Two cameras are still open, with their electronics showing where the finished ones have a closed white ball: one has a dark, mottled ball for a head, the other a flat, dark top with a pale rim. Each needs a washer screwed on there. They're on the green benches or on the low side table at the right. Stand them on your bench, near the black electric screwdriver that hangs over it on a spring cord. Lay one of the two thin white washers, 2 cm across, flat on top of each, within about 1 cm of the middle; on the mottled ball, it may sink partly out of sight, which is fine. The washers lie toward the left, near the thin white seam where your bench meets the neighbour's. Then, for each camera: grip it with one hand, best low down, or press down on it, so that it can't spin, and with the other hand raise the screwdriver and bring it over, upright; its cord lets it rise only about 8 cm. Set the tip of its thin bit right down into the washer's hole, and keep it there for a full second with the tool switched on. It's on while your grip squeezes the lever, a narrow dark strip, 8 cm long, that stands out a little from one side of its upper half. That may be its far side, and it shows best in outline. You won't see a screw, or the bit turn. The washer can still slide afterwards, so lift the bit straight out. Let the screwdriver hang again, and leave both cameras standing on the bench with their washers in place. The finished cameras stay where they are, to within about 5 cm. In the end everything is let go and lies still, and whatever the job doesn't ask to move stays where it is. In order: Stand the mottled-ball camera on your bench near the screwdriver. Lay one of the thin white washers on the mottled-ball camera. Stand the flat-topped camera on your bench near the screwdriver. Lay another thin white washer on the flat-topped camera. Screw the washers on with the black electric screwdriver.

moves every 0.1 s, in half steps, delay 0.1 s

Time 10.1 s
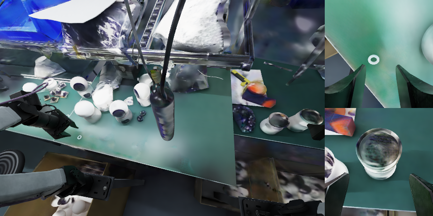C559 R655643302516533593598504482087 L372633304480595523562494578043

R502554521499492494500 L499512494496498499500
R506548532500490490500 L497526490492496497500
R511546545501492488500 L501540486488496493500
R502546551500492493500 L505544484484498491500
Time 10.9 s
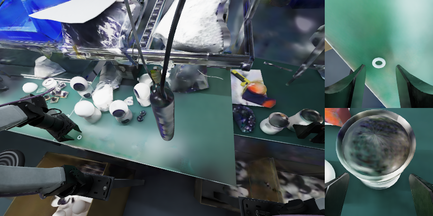C559 R656659310510533594599503488087 L373640301485598513561499579043

R503520527 L504518495
R502518521 L502514497497502498500
R501516518497506498500 L502512497
R501518518497504498500 L502512497
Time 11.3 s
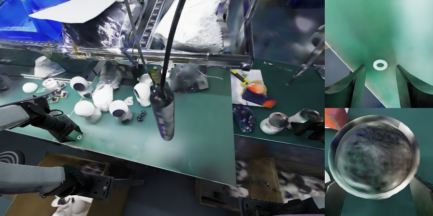C559 R657661314510533594599502489087 L373642300487599510561500580043

R500518520 L502510497498502499500
R501514516 L501510498
R502514514496504499500 L502512497497502498500
R501514513496506499500 L502512497
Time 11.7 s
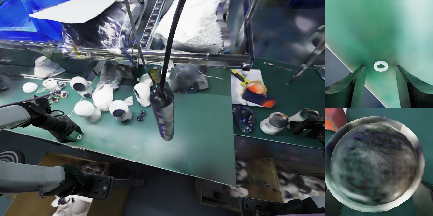C559 R657663316510533594599502489087 L373643300488599509561500580043

R500514510496506499500 L502508497
R500512507496506499500 L502508497
R499510504 L502508497
R499508504 L502508497
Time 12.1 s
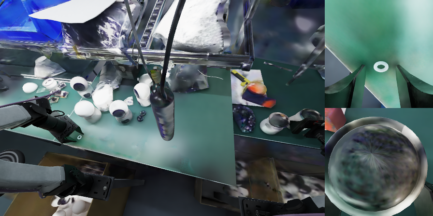C559 R657664317510533594599502488087 L373643300488599509561500580043

R498508506 L502508497
R498508506 L502508497
R499506504 L502508497
R499506502 L502508497
